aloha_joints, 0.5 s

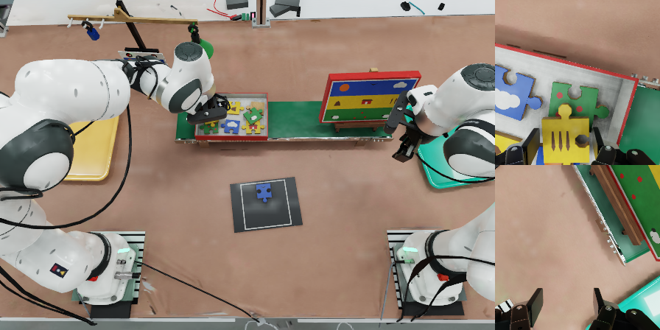R joints 55 -44 -34 -163 -28 121 -15, 291 -404 212, 0 0 -100, 86 -50 0, 61. L joints -29 19 -7 -122 3 143 130, 470 188 99, 0 -1 -100, -21 98 -1, 62. Camera -39 29 1042, 32 3 -95, -1 -100 -3
[-0.503, 0.338, -0.116, -2.128, 0.055, 2.488, 2.269, 0.70, 0.957, -0.768, -0.589, -2.845, -0.492, 2.106, -0.259, 0.69]

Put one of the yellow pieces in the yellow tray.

[-0.506, 0.351, -0.114, -2.106, 0.067, 2.472, 2.248, 0.12, 0.957, -0.768, -0.589, -2.845, -0.492, 2.106, -0.259, 0.69]
